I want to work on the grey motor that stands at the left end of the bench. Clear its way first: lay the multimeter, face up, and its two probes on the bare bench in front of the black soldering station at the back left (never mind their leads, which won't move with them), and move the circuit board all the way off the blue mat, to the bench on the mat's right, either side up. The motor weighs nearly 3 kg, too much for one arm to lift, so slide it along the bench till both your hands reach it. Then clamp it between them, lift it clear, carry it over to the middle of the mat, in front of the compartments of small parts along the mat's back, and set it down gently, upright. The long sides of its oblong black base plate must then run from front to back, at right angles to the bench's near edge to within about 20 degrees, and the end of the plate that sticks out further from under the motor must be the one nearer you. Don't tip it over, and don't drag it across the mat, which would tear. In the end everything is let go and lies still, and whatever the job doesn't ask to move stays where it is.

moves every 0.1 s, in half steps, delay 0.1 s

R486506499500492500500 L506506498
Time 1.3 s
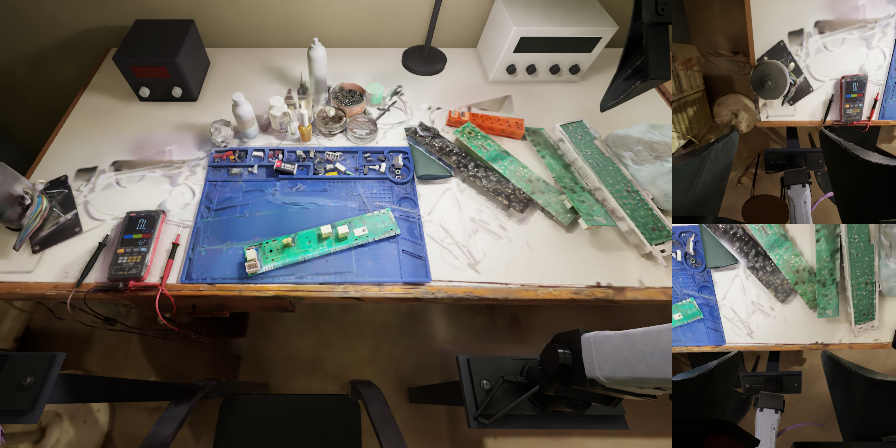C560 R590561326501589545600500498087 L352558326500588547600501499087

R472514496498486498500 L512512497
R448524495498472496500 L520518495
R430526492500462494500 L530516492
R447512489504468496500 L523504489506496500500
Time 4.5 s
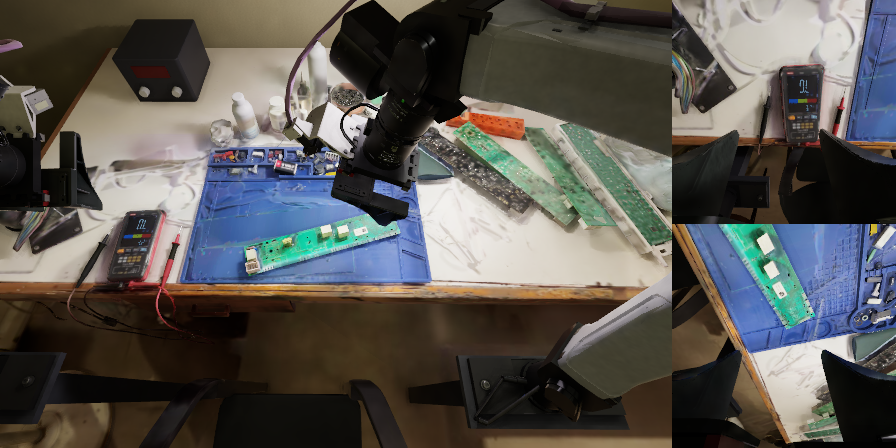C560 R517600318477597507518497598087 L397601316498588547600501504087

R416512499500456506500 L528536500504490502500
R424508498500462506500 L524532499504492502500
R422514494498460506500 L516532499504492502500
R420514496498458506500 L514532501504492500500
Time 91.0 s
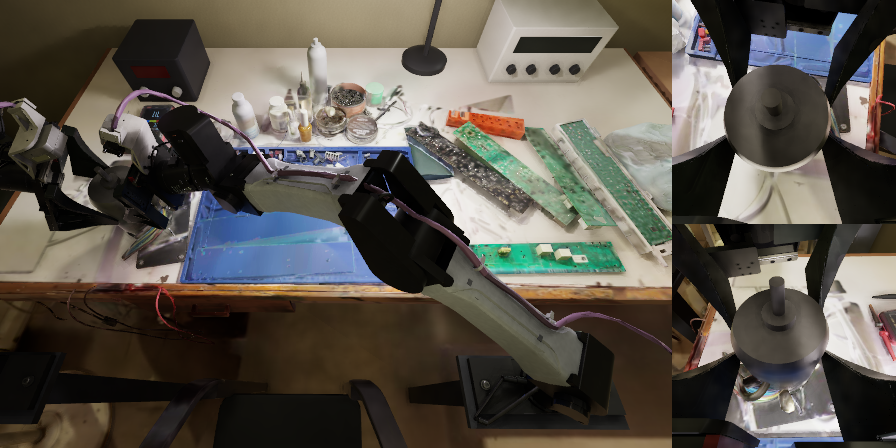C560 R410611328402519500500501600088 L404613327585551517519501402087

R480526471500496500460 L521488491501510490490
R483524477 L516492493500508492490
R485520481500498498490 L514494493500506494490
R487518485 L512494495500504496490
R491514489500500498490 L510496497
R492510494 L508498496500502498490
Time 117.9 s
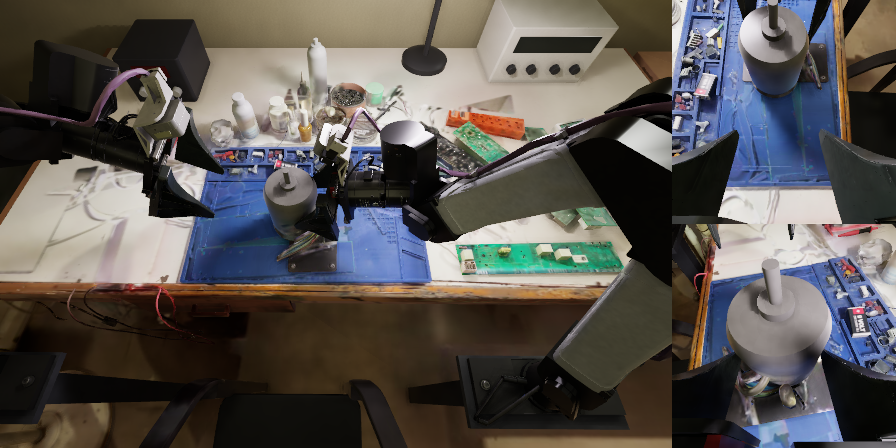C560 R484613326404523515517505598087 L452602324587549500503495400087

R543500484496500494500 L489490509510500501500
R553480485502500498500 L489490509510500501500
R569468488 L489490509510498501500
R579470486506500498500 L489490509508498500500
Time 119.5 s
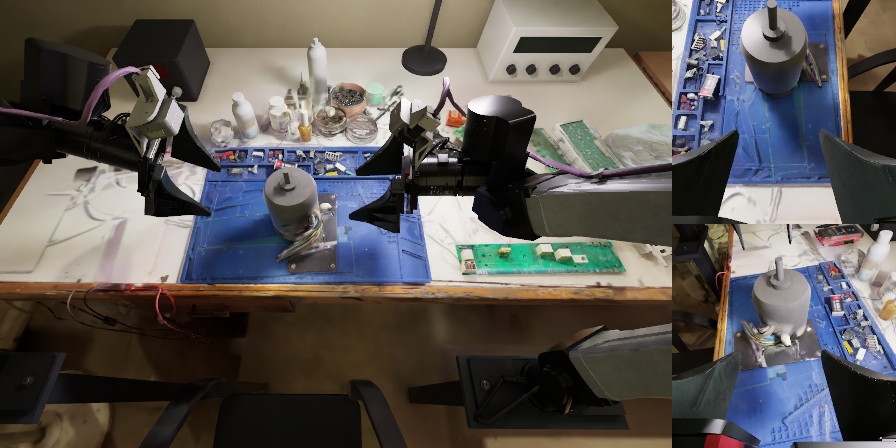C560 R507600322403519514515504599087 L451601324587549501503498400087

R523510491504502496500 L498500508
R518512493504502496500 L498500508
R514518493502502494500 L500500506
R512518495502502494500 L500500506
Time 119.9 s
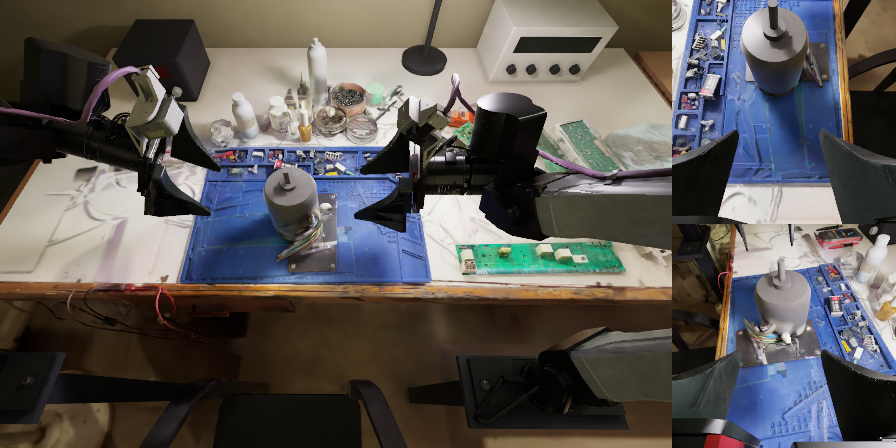C560 R509598322403518513514503599087 L451601324587549501503498400087

R512518495502504494500 L500500504
R512518495502504494500 L500500504
R512518495502504494500 L500500504
R512520495502504494500 L500500504
R512520495502504494500 L500500504
R512518495502504494500
R512518497502504494500
R512518497502504494500
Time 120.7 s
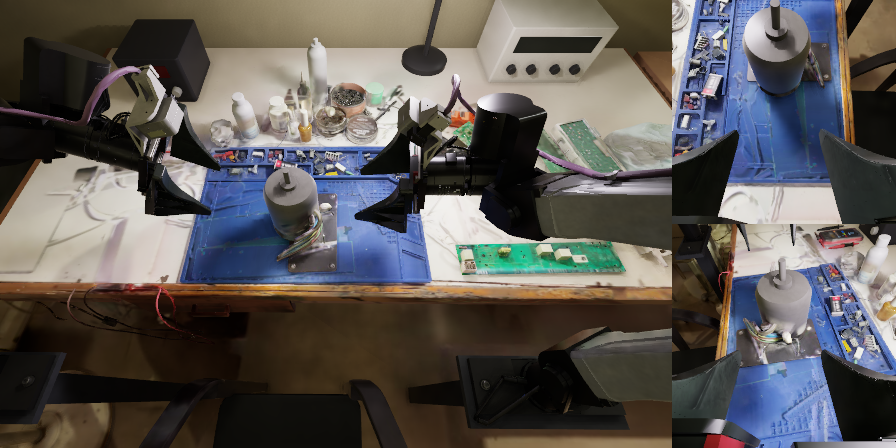C560 R509598322402518513514503599087 L451601325587549502503499400087

R512518497502504494500
R512518497502504494500
R512518497502504494500
R510516497500504494500
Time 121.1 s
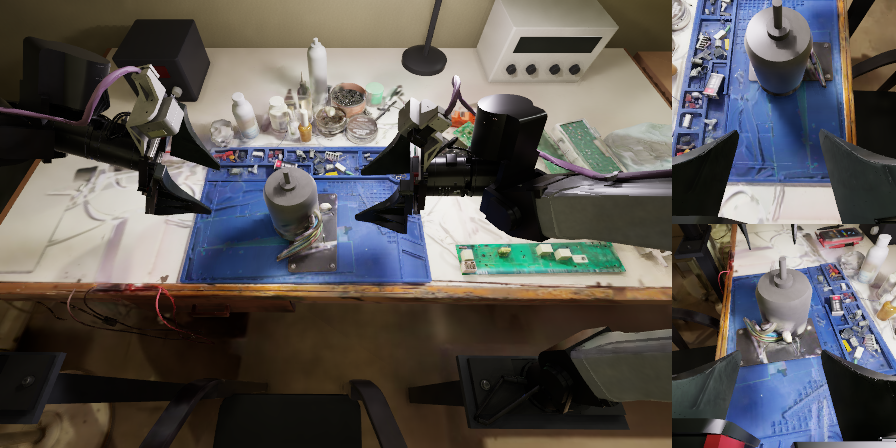C560 R509599321403518513514502599087 L451601325587549503504499400087

R508510500
R506506502
R504504504
R504506504
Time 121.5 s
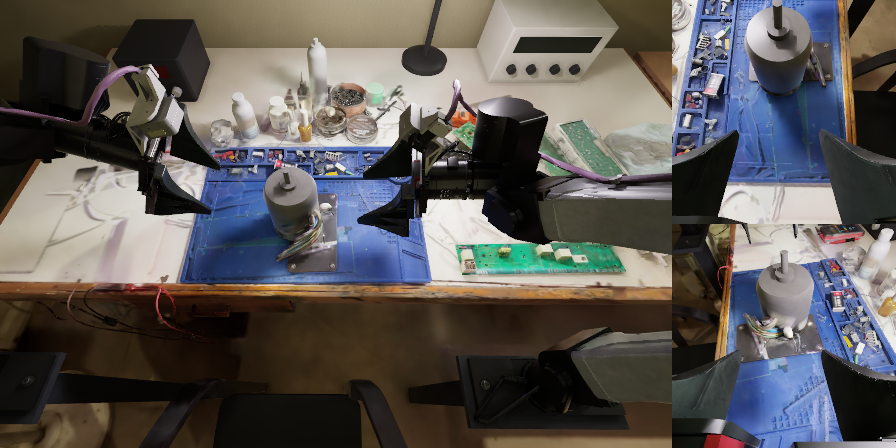C560 R510600321403519514514502599087 L451601325587549503504499400087

R504506504
R504506502
R504506502
R504506502
R504506502
R502506502
R502504502
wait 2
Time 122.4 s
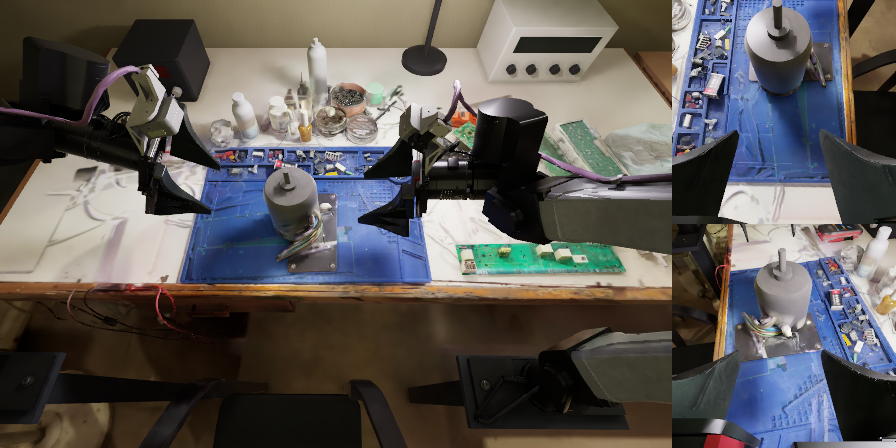C560 R510600321403520514515502599087 L451601325587549503504499400087

hold
hold
hold
hold
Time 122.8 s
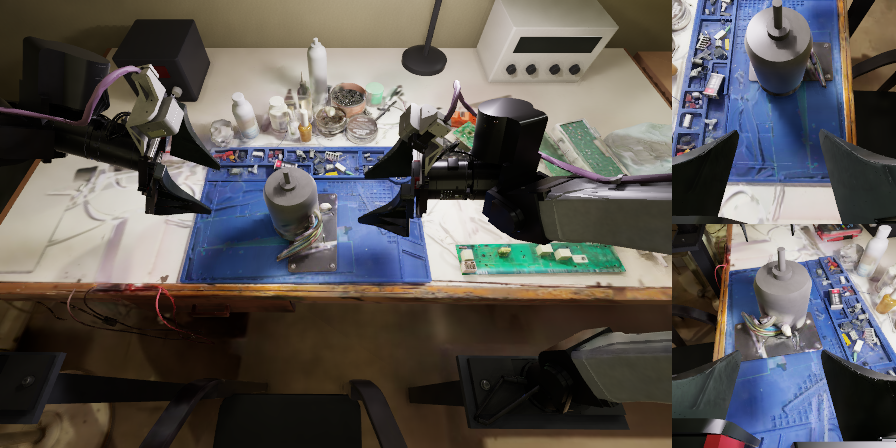C560 R510600321403520515515502599087 L451601325587549503504499400087

hold
hold
hold
hold
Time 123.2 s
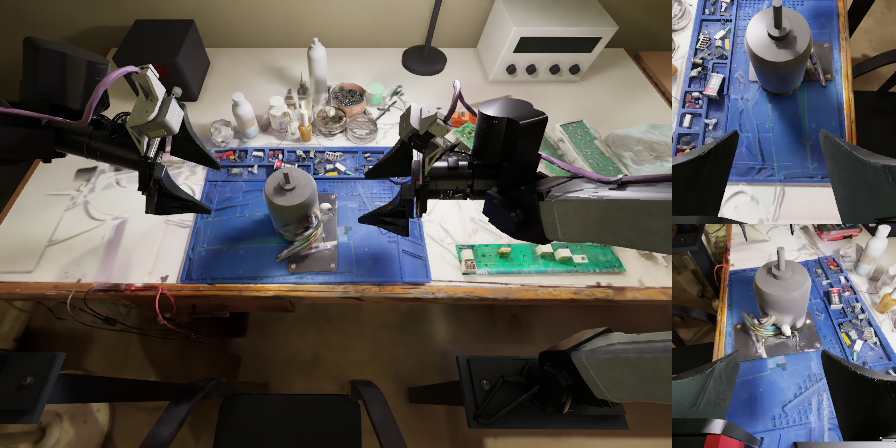C560 R510600321403520515516502599087 L451601325587549503504499400087

hold
hold
hold
hold
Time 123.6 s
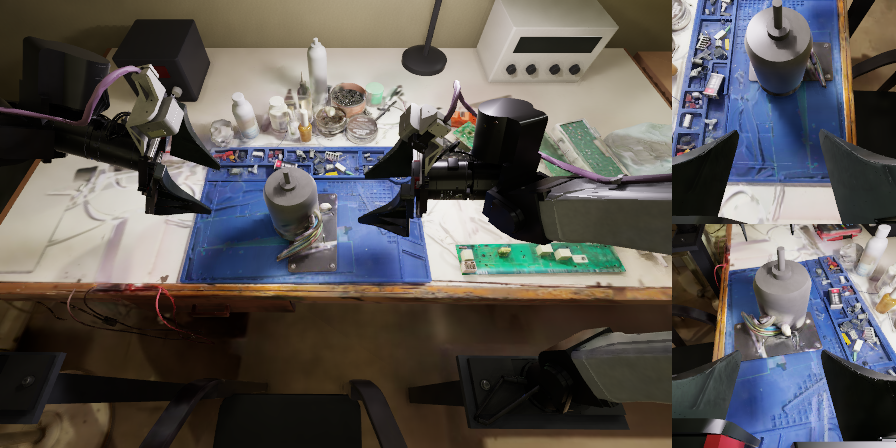C560 R510600321403520515516502599087 L451601325587549503504499400087

done
